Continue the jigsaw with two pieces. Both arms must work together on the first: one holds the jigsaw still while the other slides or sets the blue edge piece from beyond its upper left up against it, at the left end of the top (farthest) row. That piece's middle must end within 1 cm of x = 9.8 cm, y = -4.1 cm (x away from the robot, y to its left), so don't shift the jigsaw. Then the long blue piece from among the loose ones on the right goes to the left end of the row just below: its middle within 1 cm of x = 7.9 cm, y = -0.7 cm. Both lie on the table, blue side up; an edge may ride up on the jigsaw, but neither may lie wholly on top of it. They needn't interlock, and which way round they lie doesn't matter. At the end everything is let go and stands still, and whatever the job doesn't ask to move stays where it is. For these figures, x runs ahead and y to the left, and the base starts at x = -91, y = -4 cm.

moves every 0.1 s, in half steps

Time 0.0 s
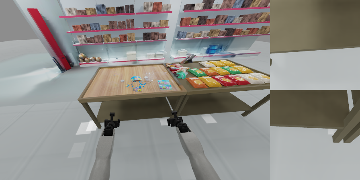C540 R588691363507565575599485504089e583655213 L438687360488562577599514504089e454655209 E500538

R496496498 L502496500496500500500 B500500498
R490496496498496502500 L506494502492500498500
R480482493496492502500 L514484501482498495500
R473476487494488502500 L522474501474498495500
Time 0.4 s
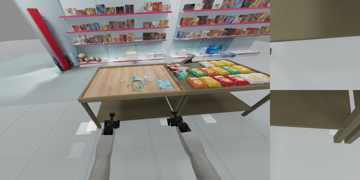C540 R586688362505566575599485507090e584655213 L438688357487571570599514504089e453655211 E500538

R465464480494484500500 L526460509482498493500
R475478485496490500500 L519466513484498495500
R473474483496488502500e520476493 L522476503472498495500e215400574
R463464480494484502500e528474495 L514478491454500496500e173368606
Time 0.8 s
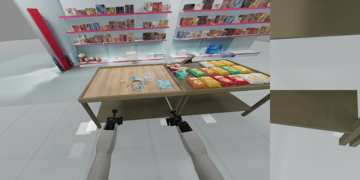C540 R580683360498568574598485516090e589654212 L447681360493574567600507503089e446654216 E500538

R451448472490478502500 L497476480440496497500e170344640
R473456485496486500500 L487484477442496500500e200350638
R475460487496488500500 L492488462428494499500e219336656
R463458480492484502500 L488492449420498497500e249316654
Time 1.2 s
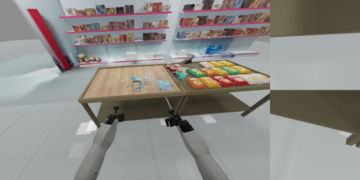C539 R572679356491571570595486527090e594654211 L452680363498579562600502501089e425649226 E500538

R467470485494486502500 L474496443422492503500e247264663
R488476495 L456496446432492507500e255250663
R484466489496492502500 L446492446426488509500e245186711
R463454480492484502500 L439496439416484508500e278164723
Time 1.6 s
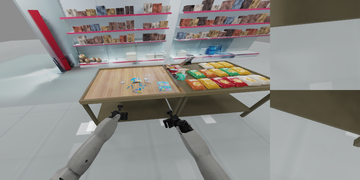C540 R569680351485573567593487535090e600655209 L462680361504585552600498495089e411640236 E500538

R471462487494486502500 L425508432419482510500e304182699
R471454487494486502500 L421498426408478508500e324160716
R463444482492484500500 L410490424399474509500e345140731
R453432474490476498500e702374594 L404478421395470511500e366142716
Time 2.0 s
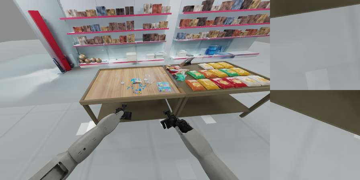C540 R561675352477573564590490543090e612648217 L472679363510590543599494489089e403627252 E500538

R452418465488470495500e681354596 L398464418401472509500e382158686
R464430470490476495500e648350580 L384464424405468511500e401172667
R499478484494490496500e611386554 L357490436417462518500e410208647
R514504493494498496500e582418538 L347506444427462520500e419244628
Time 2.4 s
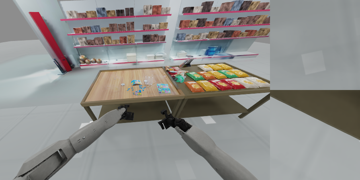C540 R555678346473574561587491549090e626646220 L476686358513595529599491486089e397622262 E500538

R522516497496502496500e553450526 L343518453435462522500e431280610
R516506502 L349518459443464522500e439308592
R502496504 L357512468451466521500e448332574
R474476491496490502500 L381482474453468517500e464356557
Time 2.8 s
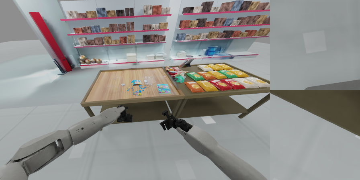C539 R560671348475576560586490550090e636629227 L473681354508599513600493493089e396599271 E500538

R457454480492482502500e528428537 L413446484468474511500e472358547
R468454489496486500500e530410537 L436438499476476511500e490374538
R486434503500488498500 L478424509492488506500e499394530
R501448512500494498500 L497440514498494506500
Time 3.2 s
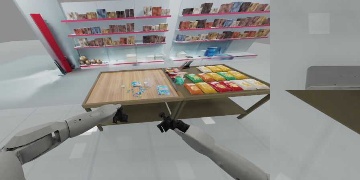C539 R551672345468578554580492559090e638626233 L461681353502600501600498505089e392589276 E500538

R476450491496488500500 L532438504502500500500
R480464491498492500500e511418525 L528462493496498504500
R471454487494488500500e514412535 L529454489500500502500
R488456499496492500500 L518460495496498504500
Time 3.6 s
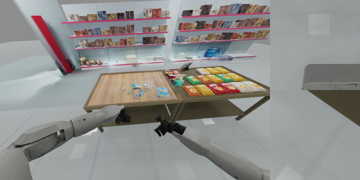C539 R546683340463580548576496565090e641628235 L469688351501600501600499504089e397595278 E500538

R488436509500490498500 L524446497
R468436493498484500500 L536434496502500498500
R471456485496486500500e505420528 L526446495498496502500
R474448493496488500500e507418534 L530446495500500500500
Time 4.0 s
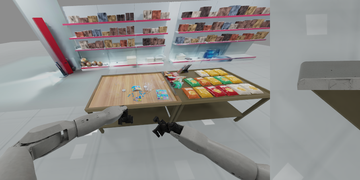C539 R543682341458580542568497573090e644623245 L477686353502600502600497505089e403593282 E500538

R490456503498492500500 L518462495496498504500
R486446503498490500500 L524452493500500502500
R488462501498494498500 L518460497498496504500
R484470493498494500500 L516458499
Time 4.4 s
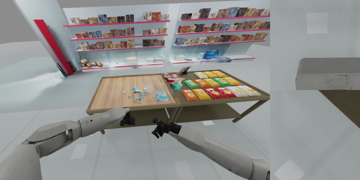C539 R539689339457581539565498576090e641624245 L479693350502600501600498504089e403598283 E500538

R486472495498496500500e493432518 L520460499
R488474495498494500500e495430520 L518460499
R492468506 L514466499
R497468514 L510470496
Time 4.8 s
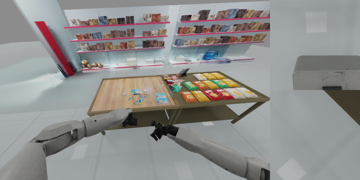C540 R531695339455582537563499578090e635625249 L478696351502600501600498505089e401600286 E500538

R498482506500498500500 L504480498
R496488500e501470516 L502482500
R494488500e505478518 L504484500
R496486506 L504484502
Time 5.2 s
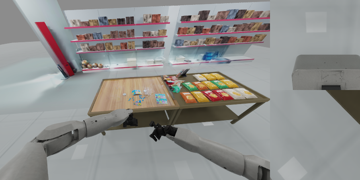C539 R534698335454582535561500579090e640625249 L484698347502600501600498505089e407602282 E500538

R502486508500498500500 L504482500
R500486504 L506482502
R502490504 L500490502
R502494504 L496494504
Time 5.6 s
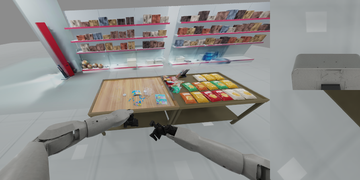C540 R534700335454582535561500579090e639626248 L485700347501600501600499504089e407603283 E500538

R500496502 L494494504
L496494506
L496494504
R502496502 L496494504
L498496502
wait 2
L500496500
L500496500
L500496500
L500496500
L500496500
L500496498
L500496500
hold
L500496500
L502496498
L500496500
L500496500
L500496500
L500496500
L500496500
L500496500
B505500500
B510500500
L500496500 B515500500
B518500500
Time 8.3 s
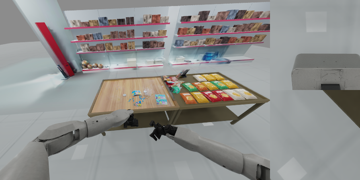C540 R534700336454582535561500579090e639626249 L485700347501600501600499505089e407603284 E500538

L500496500 B519500500
B520500500
B520500500
L500496500 B520500500
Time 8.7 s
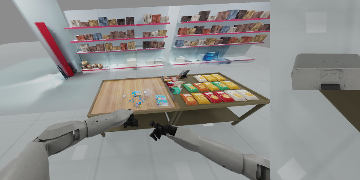C540 R532699336454582535561500579090e637625249 L483700347501600501600499505089e406603283 E500538

L500496500 B520500500
B520500500
B520500500
L500496500 B520500500
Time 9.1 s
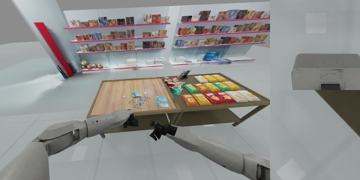C540 R532699336454582535561500579090e637626249 L483700347501600501600499505089e405603283 E500538

L500496500 B520500500
B520500500
B520500500
L500496500 B520500500
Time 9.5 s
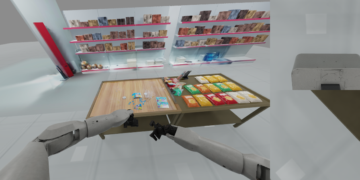C539 R537702334454582535561500579090e641628248 L487703346501600501600499505089e410606282 E500538

L500496500 B520500500
B520500500
B520500500
L500496500 B520500500
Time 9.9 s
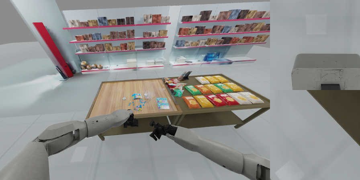C540 R534699337454582535561500579090e639626250 L485700348501600501600499505089e407603284 E500538

B520500500
B520500500
B520500500
L500496500 B520500500
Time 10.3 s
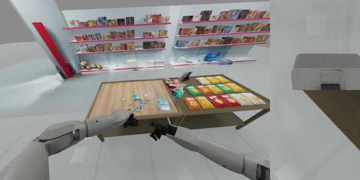C539 R529700334454582535561500580090e634626247 L480700345501600501600499505089e403603281 E500538

L500496500 B520500500
L500496500 B520500500
B520500500
B520500500
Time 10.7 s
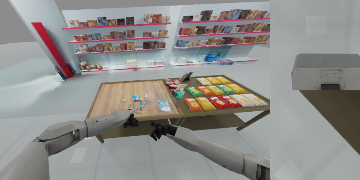C540 R537697338454582535561500579090e642624250 L488698349501600501600499504089e410601286 E500538

B520500500
B520500500
B520500500
L500496500 B520500500
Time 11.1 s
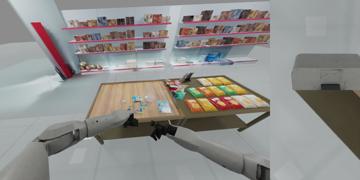C540 R533701336454582535561500579090e637627248 L484702348501600501600499504089e406605284 E500538

L500496500 B520500500
B520500500
B520500500
B520500500
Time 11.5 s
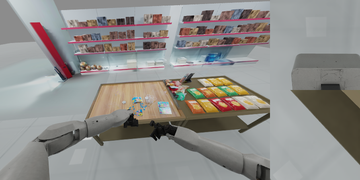C540 R533699339454582535561500579090e638625252 L484700350501600501600499505089e406603286 E500538

L500496500 B520500500
L500496500 B520500500
B520500500
B520500500
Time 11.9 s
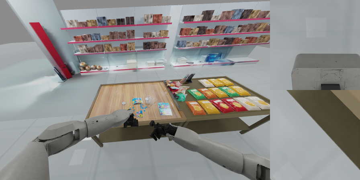C540 R530699340454582535561500580089e635626253 L481700351501600501600499505089e403603287 E500538

L500496500 B520500500
B520500500
L500496500 B520500500
B520500500
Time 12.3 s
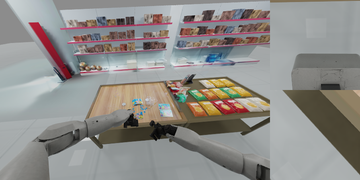C540 R532698337454582535561500579089e637624250 L483699349501600501600499505089e405602285 E500538

L500496500 B520500500
B520500500
B520500500
B520500500
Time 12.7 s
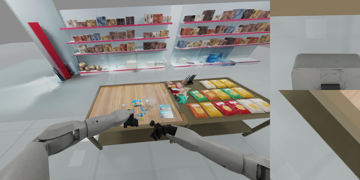C539 R533698338454582535560500580089e638624252 L483699349501600501600499506089e406601285 E500538

L500496500 B520500500
B520500500
B520500500
B520500500
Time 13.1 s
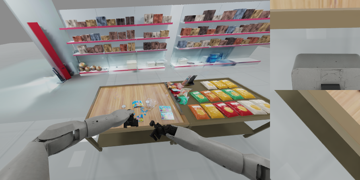C540 R536700338454582535560500580089e642626251 L487701349501600501600499505089e410604284 E500538

L500496500 B520500500
L500496500 B520500500
L500496500 B520500500
B520500500
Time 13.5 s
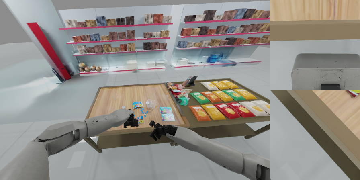C539 R529697335454582535561500579089e634624248 L480698347501600501600499505089e403601283 E500538

B520500500
L500496500 B520500500
B520500500
B520500500
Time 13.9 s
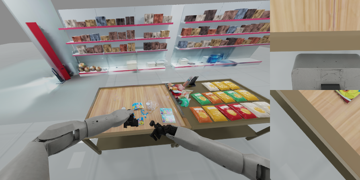C539 R535696336454582535560500580089e640623250 L485697347501600501600499505089e408600283 E500538

L500496500 B520500500
L500496500 B520500500
L500496500 B520500500
B520500500
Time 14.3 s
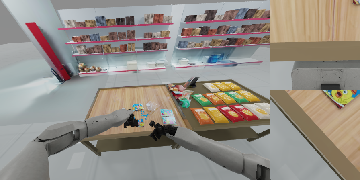C540 R534698339454582535562500579089e638625251 L485699350501600501600499504089e407602287 E500538

B520500500
B520500500
L500496500 B520500500
B520500500
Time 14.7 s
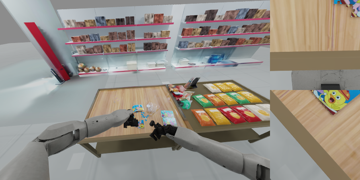C540 R529700337454582535561500580089e634626251 L480701349501600501600499505089e402604285 E500538

L500496500 B520500500
L500496500 B520500500
L500496500 B520500500
B520500500
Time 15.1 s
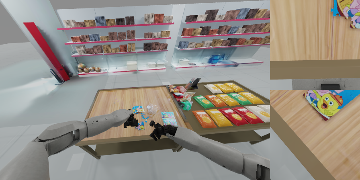C540 R533700337454582535561500579089e637626250 L484701349501600501600499504089e406604286 E500538

B520500500
L500496500 B520500500
L500496500 B520500500
L500496500 B520500500
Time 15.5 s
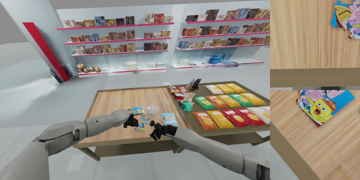C540 R533700334454582535561500579089e638626247 L484701345501600501600499505089e407604281 E500538

B520500500
B520500500
L500496500 B520500500
B520500500
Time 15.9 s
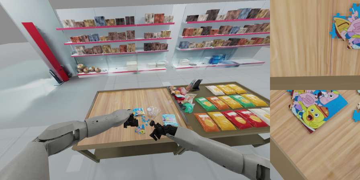C540 R527699334454582535562500579089e631626246 L478700345501600501600499504089e400603282 E500538

B520500500
B520500500
L500496500 B520500500
B520500500
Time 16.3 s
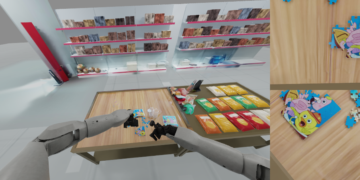C540 R538701339454582535561500580089e643628253 L489702351501600501600499505089e411605287 E500538

B520500500
L500496500 B520500500
B520500501
B520500500
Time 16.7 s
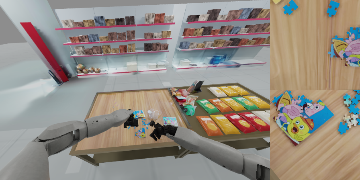C540 R534700337454582534560500580089e640627251 L485701347501600501600499506089e408604283 E500538

L500496500 B520500500
L500496500 B520500500
B520500500
B520500500
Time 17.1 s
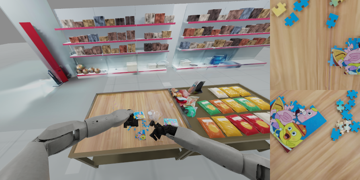C540 R534698337454582535561500579089e639624250 L485699348501600501600499505089e407602284 E500538

L500496500 B520500500
B520500500
L500496500 B520500500
B520500500
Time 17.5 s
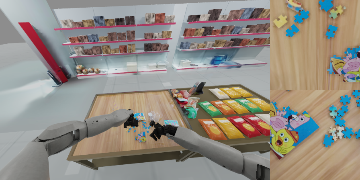C540 R537700335454582535561500579089e642627248 L488701347501600501600499504089e411604283 E500538

B515500500
L500496500 B510500500
B505500500
L500496500
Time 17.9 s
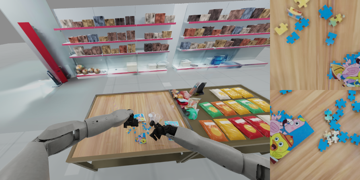C539 R533698337454582535561500579089e638625250 L484699348501600501600499505089e406602285 E500538

L500496500
hold
R494502498502498498495 L502500502500504500500
R490508494504494498495 L502502504500510500500
R477522485510486498479 L504512510502520500485e510516494
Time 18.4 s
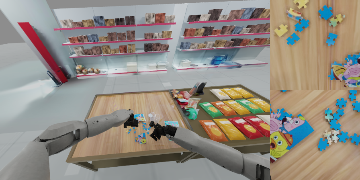C539 R532700336454581536558497581080e637625251 L483700349501600501600499500086e407603285 E500538

R463530480514480499482 L505518516504530498485e514518495
R451540474516476499467 L507526518504534498479
R445540474518474499478 L504534508500536500488
R465524486512484501488 L504520506500522502494
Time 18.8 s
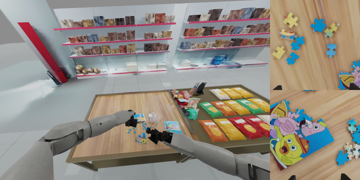C539 R524709331450578537544487589040e634627252 L484705352503600503598498478060e410605285 E500538

R467524486512482501478 L503512514502522500488
R461532484516476499478 L505518518502532500488
R473528485510482496488 L501512516504524502493
R471522487508486498484 L503512516502524500488
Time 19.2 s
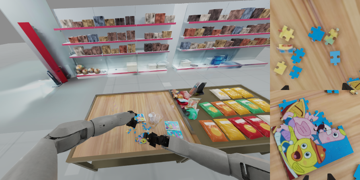C539 R519715328446576536533479592011e631629254 L485710354504600504592498461044e413605287 E500538

R469522487512482501484 L509516518502532498487
R476534493510488500495 L503522526506538502479e525500513
R486544493 L507520528506538500488e528502511
R492538496 L507522520504536498482
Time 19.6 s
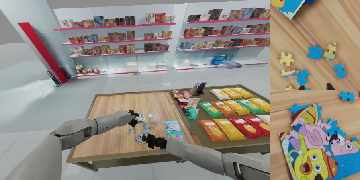C539 R515721327444574537527474593000e627631255 L487714359506600506579499438017e417605290 E500538

R494528498 L503524514502534500490
R496516496 L503522514500520502494
R498508494 L505512520500508504500e528526495
R498500492 L509508518500504504500e525534487
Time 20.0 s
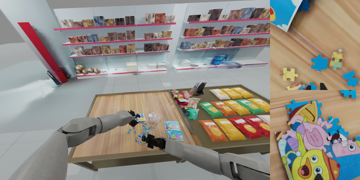C539 R515724328444574537527474593000e625632255 L487717363506600506570501429008e422606292 E500538

R498498494 L502516500
R498500494 L495534476492500506500
R500500494 L499524486494500504500
L498514500496500504500
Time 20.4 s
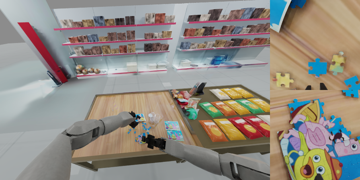C539 R515724327444574537527474593000e625633255 L487723360503600502570499428008e425609291 E500538

L504510502e518518493
L502504504498500502500e514518491
L500504498
L497510486
